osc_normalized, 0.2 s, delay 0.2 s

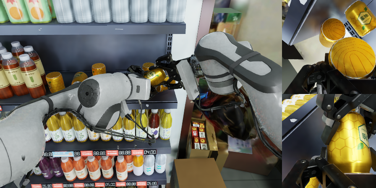R 535 71 115, 23 86 -45, 7 45 89, 71. L 522 83 104, 87 -34 -35, 48 65 59, 65. Camera -108 2 474, 81 16 -57, 19 -98 0

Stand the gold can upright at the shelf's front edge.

[0.000, -0.002, 0.001, 0.000, 0.000, 0.000, 0.42, -0.033, 0.012, 0.011, 0.000, 0.000, 0.000, -0.84]
